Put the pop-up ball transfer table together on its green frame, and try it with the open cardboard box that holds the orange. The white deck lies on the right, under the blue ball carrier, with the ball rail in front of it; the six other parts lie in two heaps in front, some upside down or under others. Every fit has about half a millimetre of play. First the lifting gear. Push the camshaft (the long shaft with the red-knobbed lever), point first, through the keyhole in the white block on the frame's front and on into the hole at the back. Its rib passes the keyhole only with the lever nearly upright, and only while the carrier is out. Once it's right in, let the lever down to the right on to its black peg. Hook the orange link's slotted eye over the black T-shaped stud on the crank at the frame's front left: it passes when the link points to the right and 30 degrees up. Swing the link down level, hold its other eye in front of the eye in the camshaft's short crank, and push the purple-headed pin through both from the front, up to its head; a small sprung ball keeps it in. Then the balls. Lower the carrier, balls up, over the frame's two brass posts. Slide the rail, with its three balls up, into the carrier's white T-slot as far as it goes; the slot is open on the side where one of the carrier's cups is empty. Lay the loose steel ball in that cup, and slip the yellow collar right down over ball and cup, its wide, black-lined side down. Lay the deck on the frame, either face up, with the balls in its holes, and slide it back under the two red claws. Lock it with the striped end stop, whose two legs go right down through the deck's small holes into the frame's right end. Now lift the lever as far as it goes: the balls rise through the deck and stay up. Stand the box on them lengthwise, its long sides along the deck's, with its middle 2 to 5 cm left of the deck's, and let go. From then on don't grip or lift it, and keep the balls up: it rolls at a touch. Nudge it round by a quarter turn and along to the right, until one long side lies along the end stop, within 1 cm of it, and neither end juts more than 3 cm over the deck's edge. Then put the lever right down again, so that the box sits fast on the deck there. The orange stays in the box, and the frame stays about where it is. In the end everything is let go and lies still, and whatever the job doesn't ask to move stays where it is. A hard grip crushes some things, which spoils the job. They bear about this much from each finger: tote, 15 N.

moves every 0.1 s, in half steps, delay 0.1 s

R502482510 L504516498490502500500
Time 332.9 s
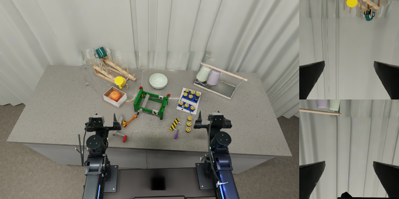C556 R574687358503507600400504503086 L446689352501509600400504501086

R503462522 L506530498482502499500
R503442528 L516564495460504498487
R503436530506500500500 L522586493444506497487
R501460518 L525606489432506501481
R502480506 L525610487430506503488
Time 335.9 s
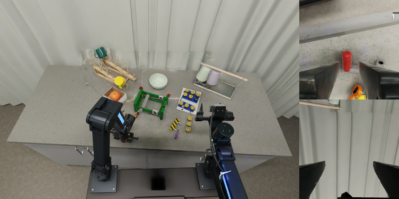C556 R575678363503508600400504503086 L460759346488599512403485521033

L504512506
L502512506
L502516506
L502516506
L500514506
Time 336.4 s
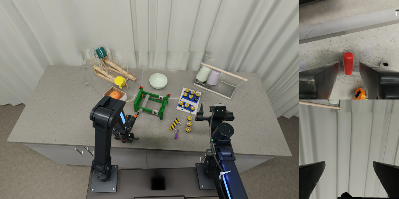C556 R575678363503508600400504503086 L460763347488598513404485522033

L500512504
L500508504502502498467
L500502504502502500467
L500500502502502500481
L500500502500500500483
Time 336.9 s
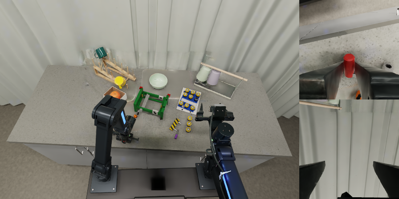C556 R575678363503508600400504503086 L460765347488598513404485522018

L500500502500500500483
L500500502500500500483
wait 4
L500494500
L500486500
L500468500
L500456502
L506448498500500492490
L510444492497498486490
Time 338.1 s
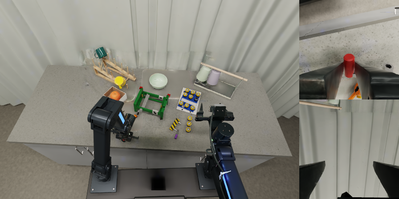C556 R575678363503508600400504503086 L461758347490599514403487522018

L531442487492496468490
L547442484488494451490
L563442483487494437490
L571438483489494429490
L575438484492494426490
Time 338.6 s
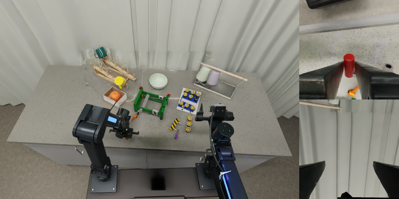C556 R575678363503508600400504503086 L470745344526596507405525516018

L577440484494496424490
L579452484496498422490
L581460488498498420490
L580470492496502420490
L578476494496506420490
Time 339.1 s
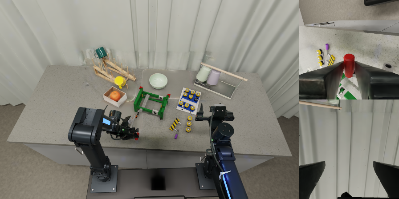C556 R575678363503508600400504503086 L487737340574567503433574508018

L576478494496510422490
L574474494496514424490
L564474505499516438490
L551476515500516452490
L533480518501510470490
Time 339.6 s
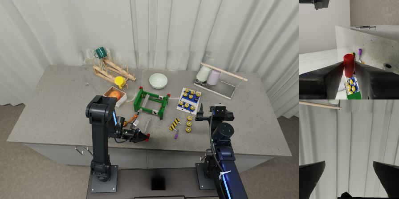C556 R575678363503508600400504503086 L501737340596526495474596506018

L519482513501506482490
L510484504500506490490
L506486498502506492490
L504486490502506492490
L504484492502506492490
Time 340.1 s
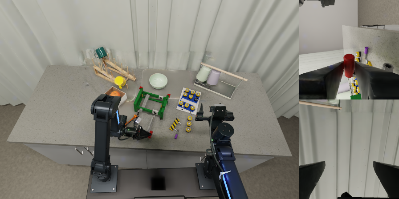C556 R575678363503508600400504503086 L503737343597523494478597505018

L504484494504506490490
L504484492504504490490
L504488494504504492490
L502494498
hold
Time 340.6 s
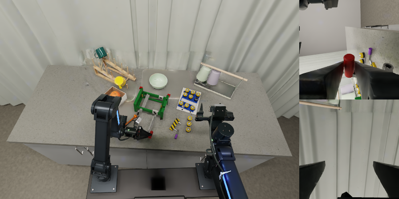C556 R575678363503508600400504503086 L503735342598519493481598507018

hold
hold
hold
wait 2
L498500504502496504490
L496500508502494506490
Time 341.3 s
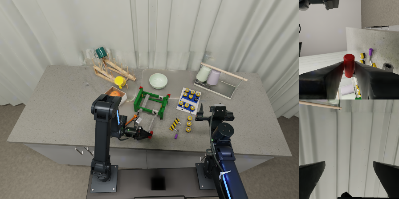C556 R575678363503508600400504503086 L503735342598519492482598507018

L498502510502494506490
L498504510500496504490
L500504506
L500504504
L498504504
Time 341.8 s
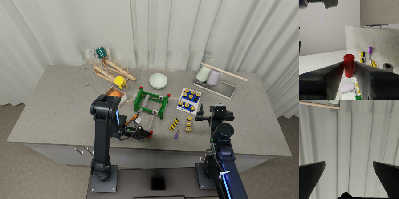C556 R575678363503508600400504503086 L503735343598520494481598508018

L498504502
L500504502
hold
hold
hold
hold
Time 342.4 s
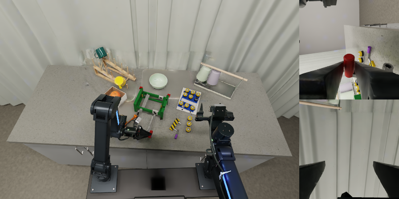C556 R575678363503508600400504503086 L503735343598521495480598507018

L500500500
L500498502
L502498504
L504498506
L504498510502500502490
L505498512
L505498514
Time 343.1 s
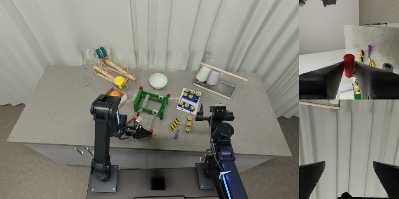C556 R575678363503508600400504503086 L504735345597522495479597507018

L505498514
L503498512
L503500512
L503500514
L503500512
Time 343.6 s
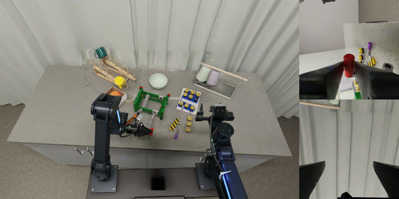C556 R575678363503508600400504503086 L504735347597522495479597508018

L503500512
L505500514
L505500514
L503500514
L503500514
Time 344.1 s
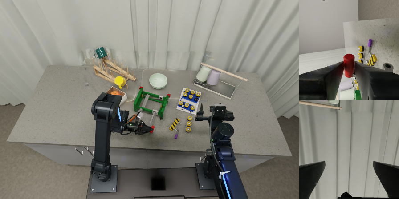C556 R575678363503508600400504503086 L505735350597522495479597507018

L504500510
L504500508
L502500508
L502500506
hold
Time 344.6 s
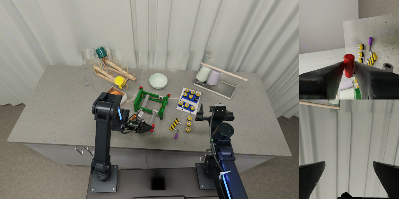C556 R575678363503508600400504503086 L506735353597522495479597507018

hold
hold
L502500506
L503500512
L509500524
L512500533
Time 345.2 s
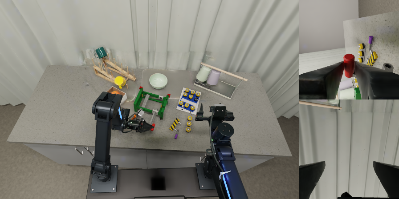C556 R575678363503508600400504503086 L507735355597522495479597507018

L514500539
L514500541
L514498543
L514498543
L514500543
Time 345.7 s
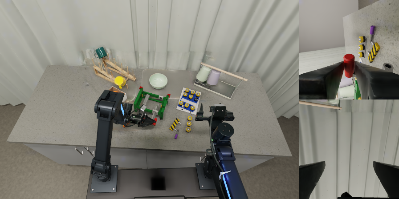C556 R575678363503508600400504503086 L510735364597522495478597507018

L514500543
L514500541
L512500535
L509500524
L505500518
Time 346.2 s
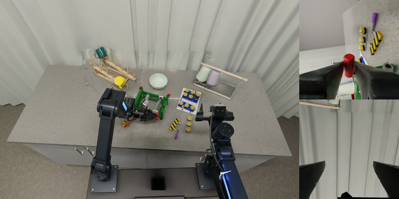C556 R575678363503508600400504503086 L513735373597522495478597507018

L505500518
L503500514
L503500512
L503500514
L503500514502498500490
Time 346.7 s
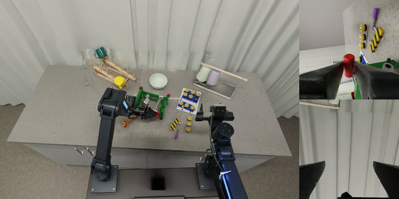C556 R575678363503508600400504503086 L514735376597522494478597507018

L503500514
L503500514
L501500512
L502502510
L502502510
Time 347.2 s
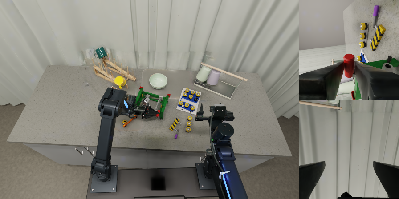C556 R575678363503508600400504503086 L515735378598521494479598507018

L502502510
L500500510
L500502510
L500502508
L500500506
hold
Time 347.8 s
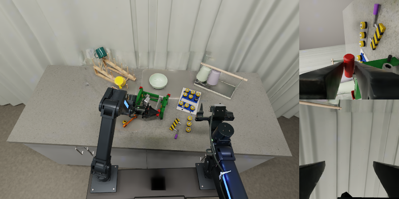C556 R575678363503508600400504503086 L515735378597522495479597507018

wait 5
L500502502502498502507
L500502500502498504500
L504502498502500508500
L508504498504500510500
L510506494503500514500
